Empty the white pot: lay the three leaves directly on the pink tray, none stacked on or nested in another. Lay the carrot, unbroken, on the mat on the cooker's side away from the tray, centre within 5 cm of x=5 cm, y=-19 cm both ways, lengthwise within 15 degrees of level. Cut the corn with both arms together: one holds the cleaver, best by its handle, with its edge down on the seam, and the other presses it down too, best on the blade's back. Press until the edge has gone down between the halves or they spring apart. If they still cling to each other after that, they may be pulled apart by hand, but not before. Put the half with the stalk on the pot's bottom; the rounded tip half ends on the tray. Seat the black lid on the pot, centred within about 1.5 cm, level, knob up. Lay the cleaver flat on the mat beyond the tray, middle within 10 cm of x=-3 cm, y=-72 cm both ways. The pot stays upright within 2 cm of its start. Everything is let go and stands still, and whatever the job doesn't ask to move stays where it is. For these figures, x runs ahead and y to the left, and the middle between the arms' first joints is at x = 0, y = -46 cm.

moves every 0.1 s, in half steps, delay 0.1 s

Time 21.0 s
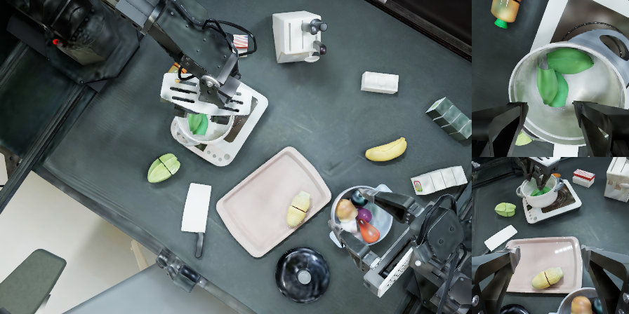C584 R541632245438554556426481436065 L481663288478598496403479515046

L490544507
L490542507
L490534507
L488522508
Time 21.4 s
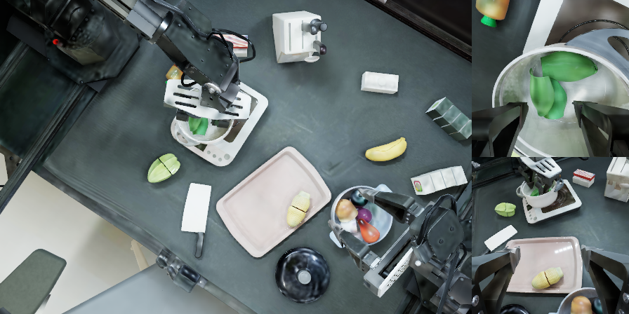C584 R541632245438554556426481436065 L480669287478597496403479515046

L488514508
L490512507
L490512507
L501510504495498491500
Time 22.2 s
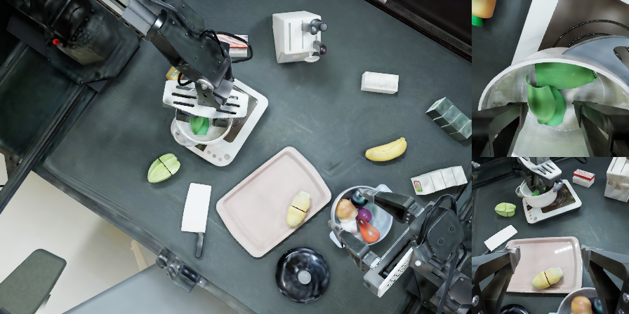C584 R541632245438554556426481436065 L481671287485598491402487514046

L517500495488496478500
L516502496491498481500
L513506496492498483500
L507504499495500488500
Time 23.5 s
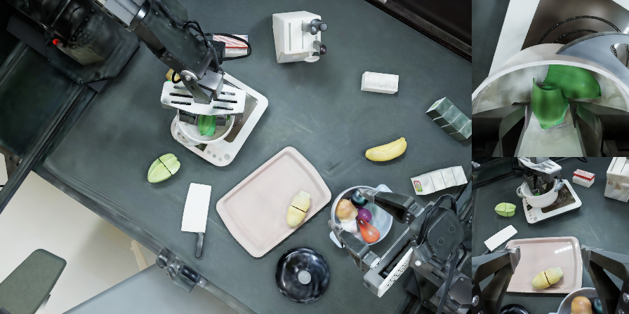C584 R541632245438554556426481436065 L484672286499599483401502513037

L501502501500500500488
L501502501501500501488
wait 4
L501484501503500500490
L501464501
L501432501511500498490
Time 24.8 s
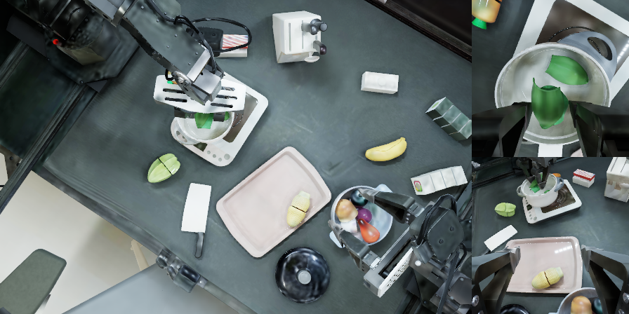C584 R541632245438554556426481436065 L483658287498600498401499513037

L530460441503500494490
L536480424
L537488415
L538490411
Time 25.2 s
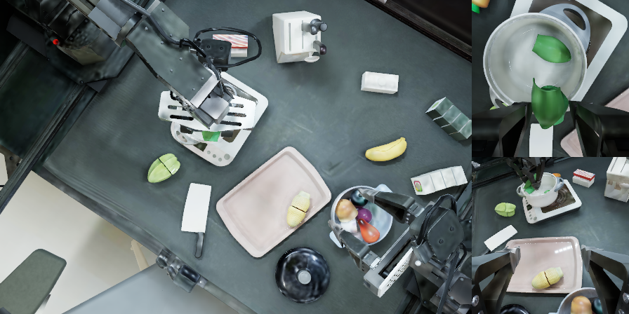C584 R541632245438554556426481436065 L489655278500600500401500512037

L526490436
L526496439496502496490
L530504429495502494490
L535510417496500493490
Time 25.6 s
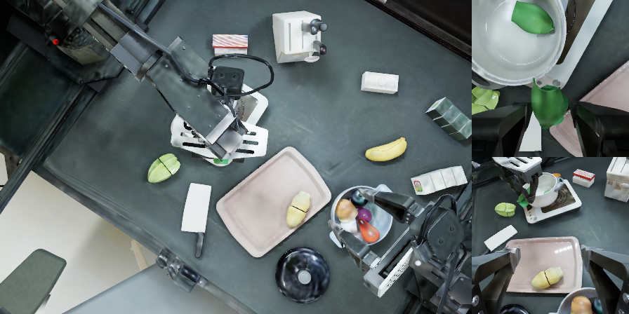C584 R541632245438554556426481436065 L494657268500600501401500512037

L523502433497500494490
L523504433496502493490
L526510428496502493490
L532516419495500491490
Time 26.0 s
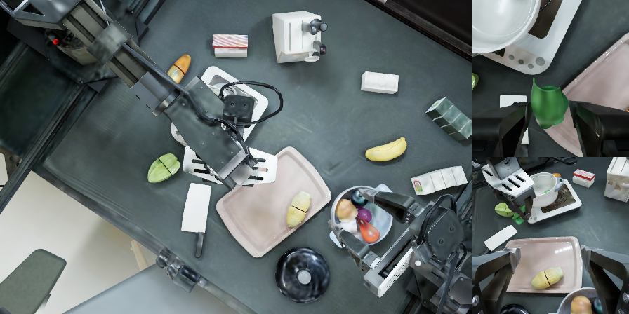C584 R541632245438554556426481436065 L498662258502600501401502513037

L521506434495500494490
L523504433493502493490
L528506426495502491490
L531514418495500491490
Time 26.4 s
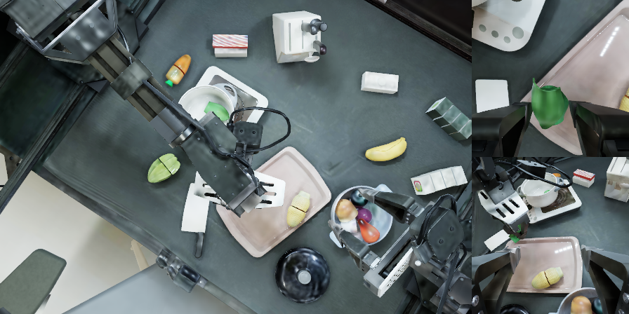C584 R541632245438554556426481436065 L502668248504600500401504513037

L520504436495500494490
L517502436495502494490
L521502437495500494490
L521502437493500493490
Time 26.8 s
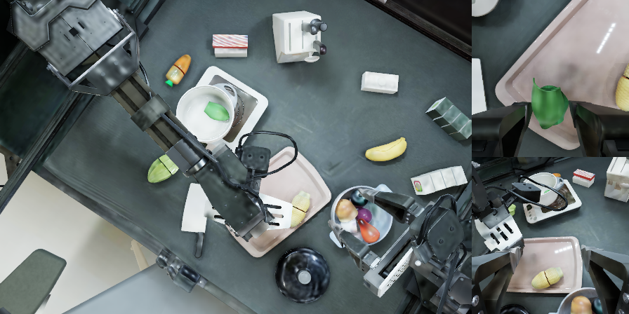C584 R541632245438554556426481436065 L506673239505600500401505513037

L515492451495500494490
L507494464495500494490
L507498472495500494490
L506498473495502494490
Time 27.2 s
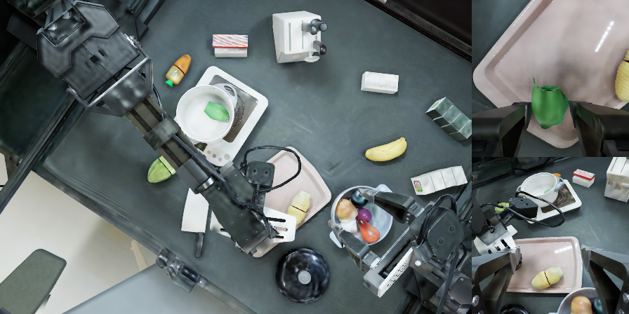C584 R541632245438554556426481436065 L507678234506600501401506513037

L506492473495502494490
L505490476495500494490
L504486478493500495490
L502490482494500497490
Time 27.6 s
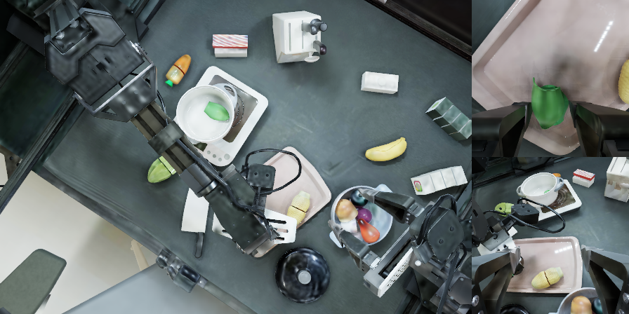C584 R541632245438554556426481436065 L509680233507600500401507513037

L499496482494500497490
L499500484
L498498486
L496498487
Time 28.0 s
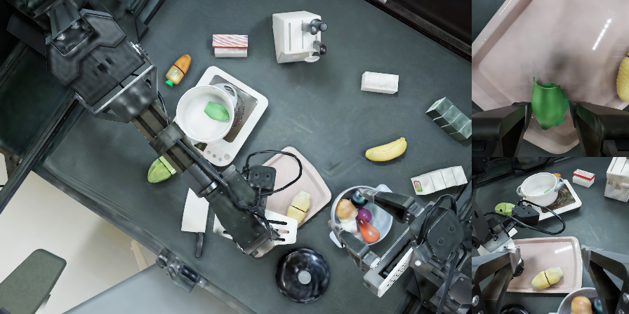C584 R541632245438554556426481436065 L509680232508600499401508513037

L495498488
L493498490499500499514
L493498490499500499508
L495498491
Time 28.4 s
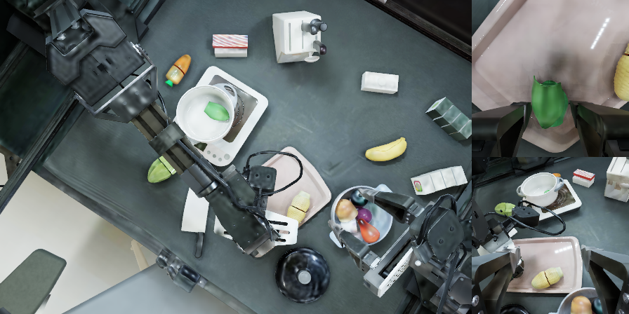C584 R541632245438554556426481436065 L510680232510600498401510512045

L489498491
L488498490
L489498491
L488498490499502501479
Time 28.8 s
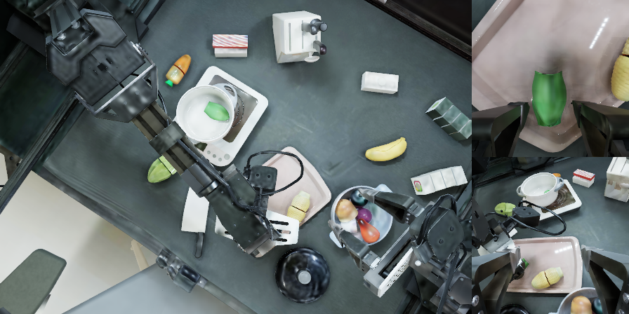C584 R541632245438554556426481436065 L510680232510600498401510512044

L488498490499502501479
L492498491500502500488
L493498493500500500493
L493498493500500500493
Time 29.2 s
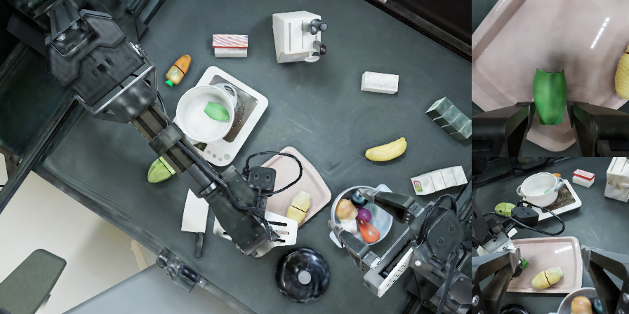C584 R541632245438554556426481436065 L509680232509600498401509512031

L493498493500500500493
L493498493
L493498493
L492498491
L492498491
L492498491
L493498493
L493498493
L495498491
L493480493
L493466493
L497458506499506501490
L501454516499512501490
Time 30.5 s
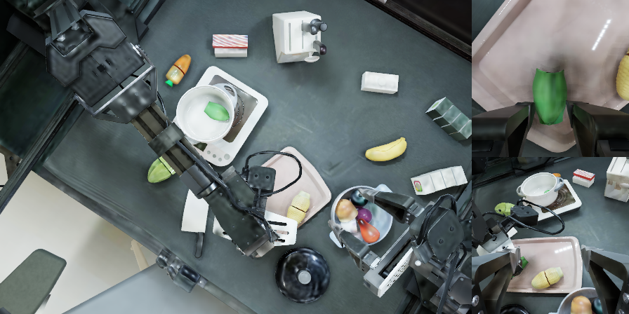C584 R541632245438554556426481436065 L509680233507600500401507514031

L510452537497522503504
L517452557496524504500
L521454543494516500490
L518458538494514500490
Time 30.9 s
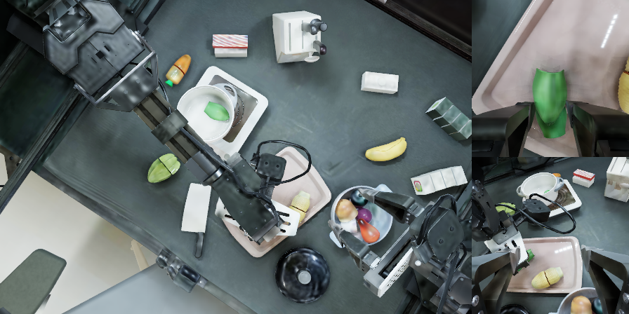C584 R541632245438554556426481436065 L510679242502600502404502527031

L511460530494516500504
L510458529494516500500
L512460519494508497490
L511470509494504497490
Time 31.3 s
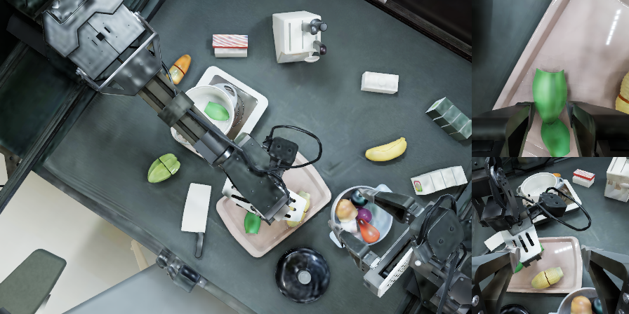C584 R541632245438554556426481436065 L511678248500600502406499535030

L504480502494504497504
L504482499493506495500
L506484500493504495490
L509482498493500495490
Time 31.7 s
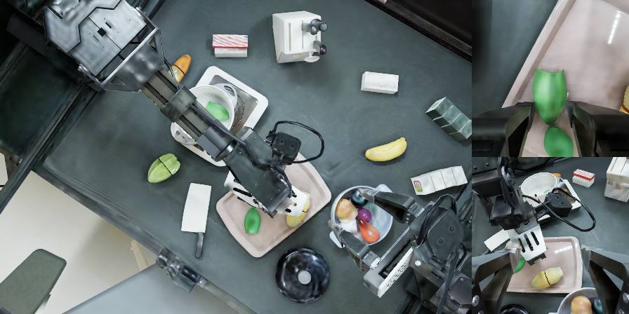C584 R541632245438554556426481436065 L511680250499600502408498538030

L509482495495500494504
L506486492496500496500
L505488493496500496490
L505488493
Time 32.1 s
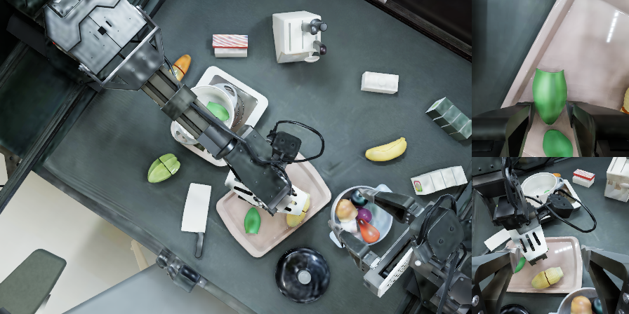C584 R541632245438554556426481436065 L511680250500600500408500538030

L503488494497500497504
L502488496497500497514
L502488496497500497514
L502486496499500499510
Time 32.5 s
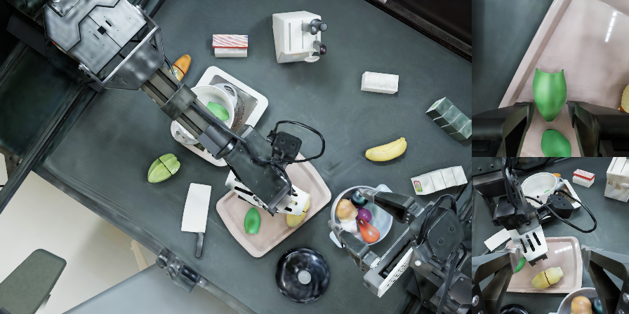C584 R541632245438554556426481436065 L512680249501600499407501538041

L499488496
L497488497
L499488496
L500488494
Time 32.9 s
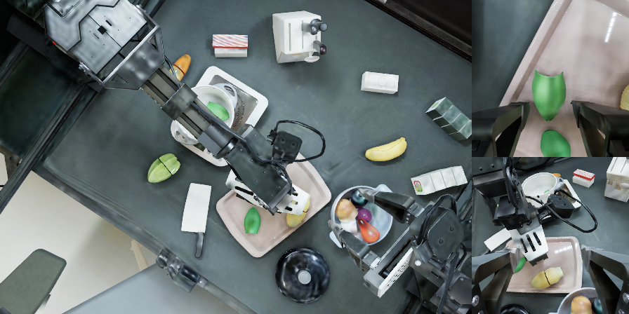C584 R541632245438554556426481436065 L512680250500600500407500538043

L500488494
L500488494
L502488493
L502488493
L502490496
L502492496
L503490494
L503492497
L503492497
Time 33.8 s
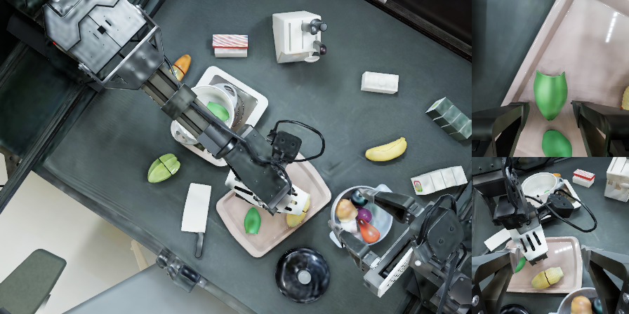C584 R541632245438554556426481436065 L512680250500600500408500538043

L503494497
hold
hold
hold
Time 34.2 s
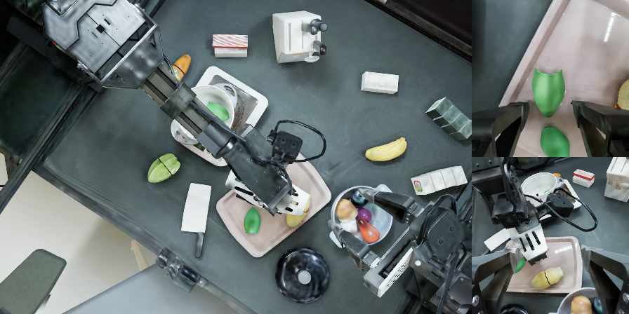C584 R541632245438554556426481436065 L512679249501600500408501538043

hold
R491504490496504498500 L497478503500504500500
R480506478493508495500 L497454506500506500500
R465508462489512494495 L488444516500520500500
R454508453488516492495 L482446527501532499500
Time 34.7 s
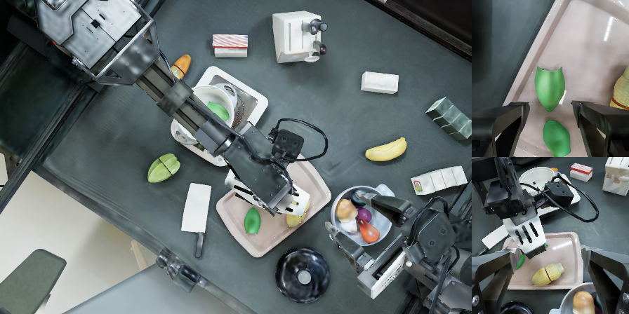C584 R539635242442559557422482440063 L512673250501600499410502543043

R450510448486518494493 L476458536503538500500
R450510445486520494500 L471470543506540503500
R450510445486522491494 L471474545506540503500
R449512444486522491500 L472476547506540503500
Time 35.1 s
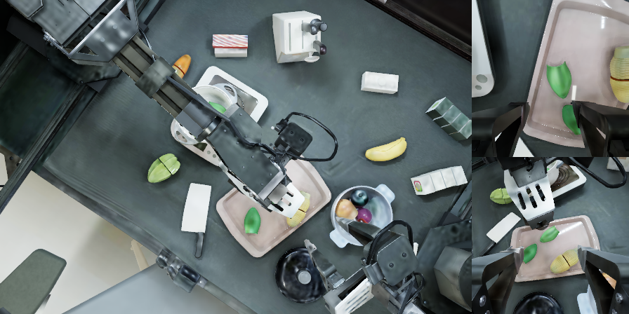C584 R531638233453567558414482451055 L507664254502600499424502565043

R447512445485522492494 L474478548506540503500
R446512446485522492500 L475478550507540505500
R446516452485522492495 L475480550507540505500
R443518455486524494500 L476482548507538502500
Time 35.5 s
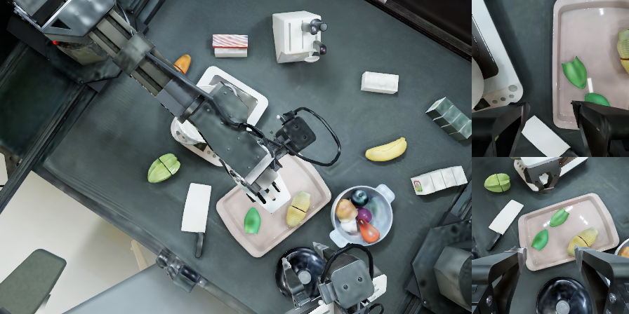C584 R522643224466575557408485465049 L503658261501600501445500583043

R441520462486524494495 L479484546506538503500
R436522466486524494500 L484488545507538505500
R433524474485522495500 L487494545507538505500
R430528480485522495500 L488496543507538505500
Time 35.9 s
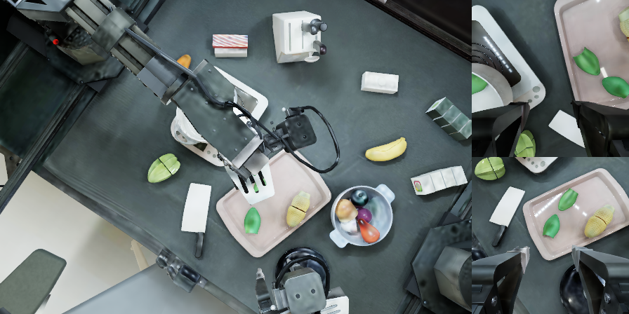C584 R512649218479581554403489479045 L500653266502600502468498595043

R428530492485524495500 L490498542506540503500
R429532502486524494500 L490502542506540503500
R429530508486522494494 L491502541507538502495
R429528508485522495494 L494504541508538503495
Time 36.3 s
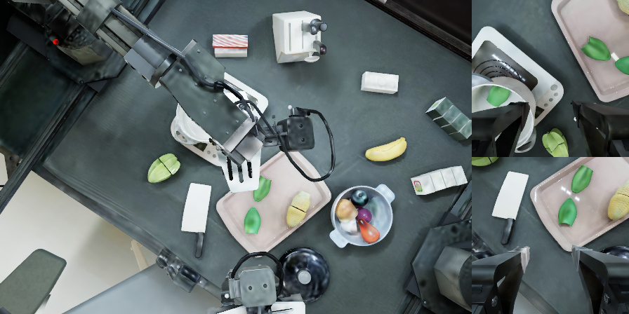C584 R500658216491586550400494493042 L498650272503600504494497600042

R453510508490514498500 L496510531506524503500
R457506509492512500500 L496510528504520504500
R454504506493512501500 L496510528504522504500
R454506506493514501500 L497510527506524503500
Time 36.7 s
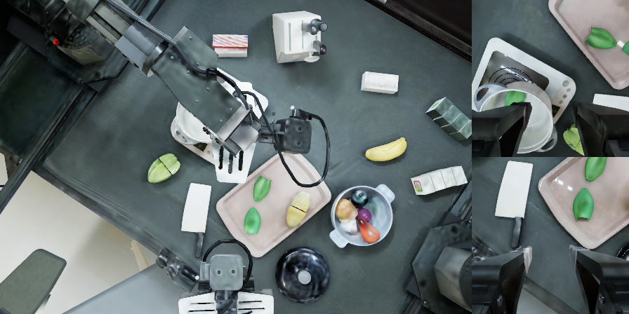C584 R492664217499589545400498502039 L498648275503600504512495599039

R469494507496510501500 L498514521506514503500
R473490506496508501500 L498514518504510504500
R473488506496506501500 L496516520504512504500
R473490506496506504500 L496516520504512504500
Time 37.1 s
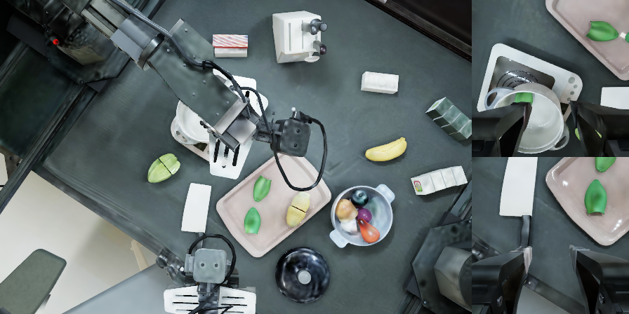C584 R487668217503590543400501506039 L497647277504600505521494598039

R477486507496508504500 L499514517504508504500
R478484506498506504500 L499514517504506504500
R480482508498506504500 L499516517504508504500
R481482506497506503500 L498516515504508504500
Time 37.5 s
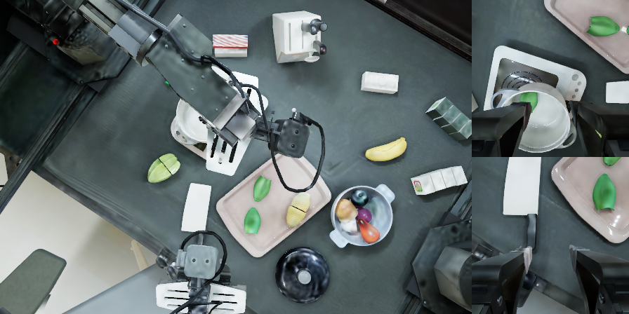C584 R485670217506591541400502510039 L497647279504600505528494596039

R480480508496506504500 L498516515504506504500
R483478508498504504500 L498516513504504504500
R488476508500502506500 L499516511
R491472505500502506500 L498516513
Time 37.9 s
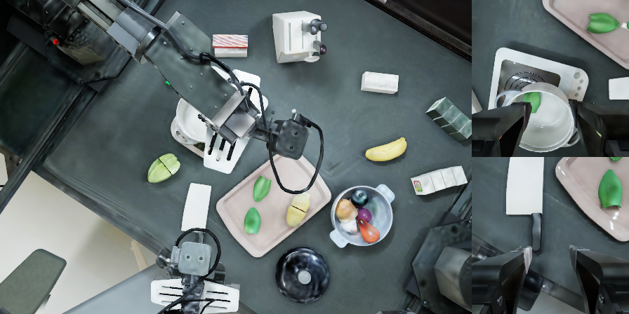C584 R483672217508591540401503512039 L497647279504600506531493595039

R493472504500500506500 L497518511504498504500
R493472504500500506500 L499518511
R493470504500502506500 L500514508
R493472504500502506500 L498512504
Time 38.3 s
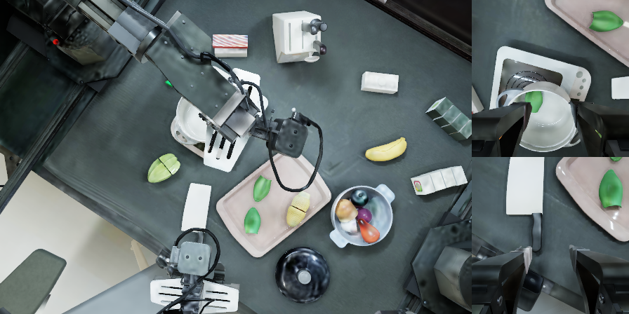C584 R483671218507591540401503512039 L497647280503600506531493595039

R494476503500500506500 L499510501
R497480503 L500508500
R497484500 L500506500
R501492501
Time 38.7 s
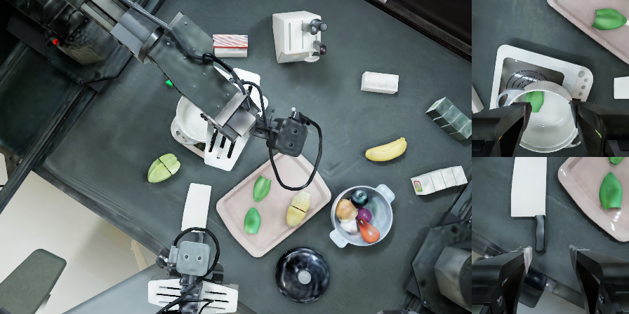C584 R482669218506591540401501512039 L497648281503600507531492595039

hold
hold
R503504500
hold
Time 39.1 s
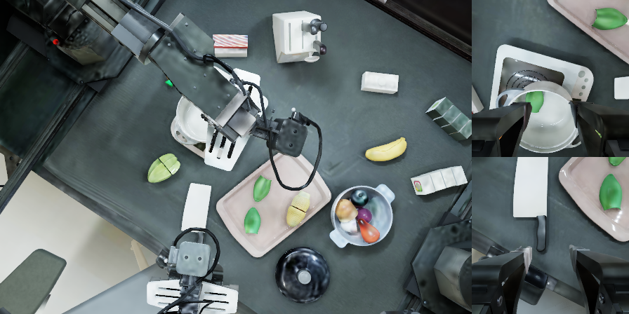C584 R482668218506591540401501512039 L497649281502600507531492595039

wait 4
L488508516499508490494
R500498500 L476516533497516481495
L464516544494524473500
L460518548496526469500
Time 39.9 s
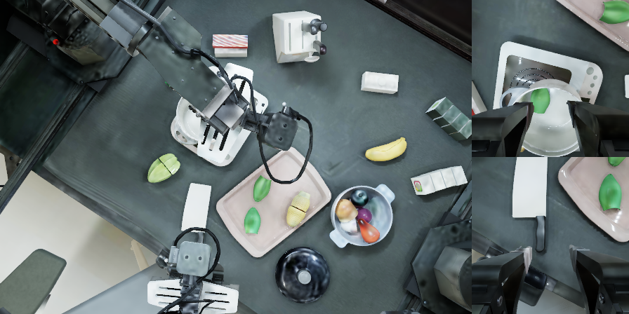C584 R482668218506591540401501512039 L493652286511599506536490593034

L466528537497522473500
L475536529498518480500
L488552514499512490500
L498562504500506494500
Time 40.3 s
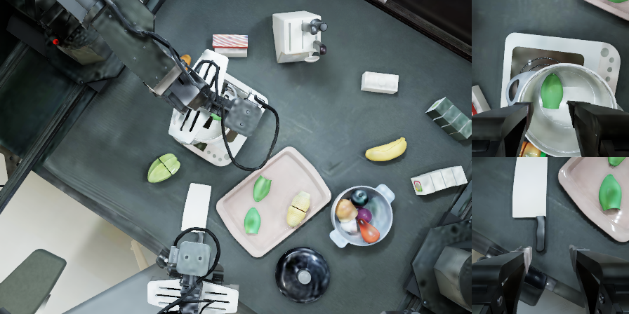C584 R482668218505591540401501512039 L489658292524597503544486589034

L501560499
L501558499
L499548499
L499542499
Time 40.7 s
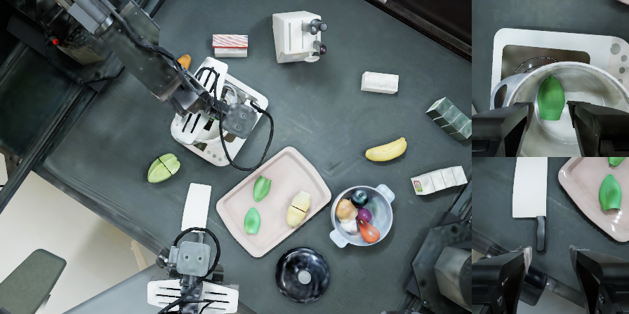C584 R482668218505591540401501512039 L489668292525597503545486588034

L499526499
L497514497
L499506499
L497504500
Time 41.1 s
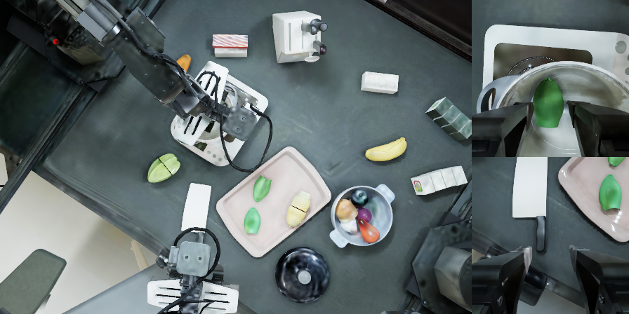C584 R482668218505591540401501512039 L489670292525597503545486588034

L497504500
L497504500
L493500493487504509500
L489494485474508516500
L489490483469504517500
L488488478471500513500
